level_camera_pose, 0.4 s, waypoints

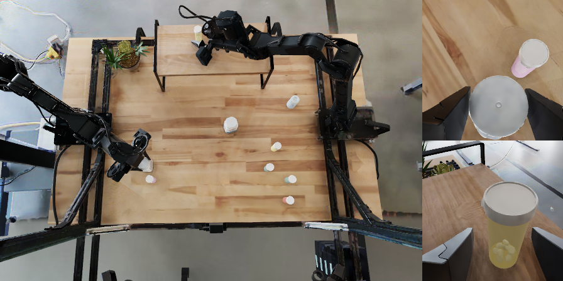R -48 820 554, -79 43 44, 49 -1 87, 47. L -238 909 114, 48 82 -32, -55 0 -83, 42. Camera 983, 0 98 21, 100 0 0
R488705388421543544549499587047 L441727278548582468445500417042

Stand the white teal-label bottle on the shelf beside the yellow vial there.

R497701381422547542547499588047 L440728279548582468445500417027
